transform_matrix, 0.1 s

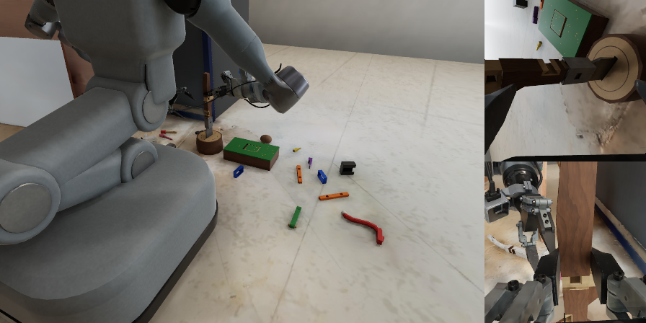R 413 3 294, 11 96 -26, 99 -12 -1, 26. L 375 81 213, 17 -82 -55, -34 47 -81, 101. Camera -670 -640 755, 76 33 -56, 40 -92 0
right matrix: 0.036 0.993 0.111 0.413 0.258 -0.116 0.959 0.003 0.966 -0.006 -0.260 0.294; gripper: 0.026
left matrix: -0.923 -0.343 0.175 0.375 -0.330 0.471 -0.818 0.081 0.198 -0.813 -0.548 0.213; gripper: 0.101

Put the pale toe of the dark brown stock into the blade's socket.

right matrix: 0.038 0.993 0.108 0.412 0.259 -0.115 0.959 0.003 0.965 -0.009 -0.262 0.289; gripper: 0.000
